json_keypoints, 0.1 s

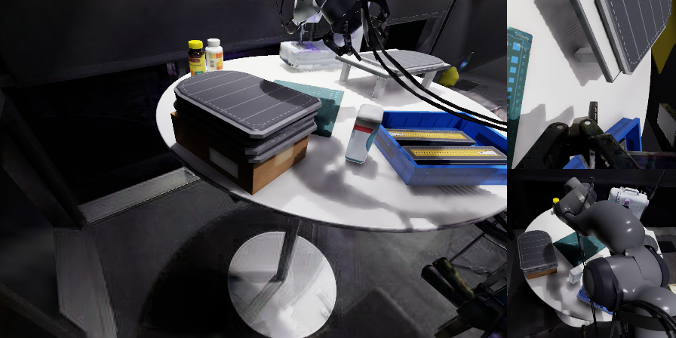R 669 -69 143, -37 -67 -65, -46 -48 75, 61. Camera 289 508 273, 64 -44 -63, -54 -84 4
{"arm": {"points": [712.4, 11.3, 221.2, 686.9, -49.4, 113.1, 650.1, -88.1, 173.6]}}

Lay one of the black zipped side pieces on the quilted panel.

{"arm": {"points": [668.8, 16.3, 233.3, 643.5, -39.0, 122.3, 597.4, -72.8, 178.8]}}
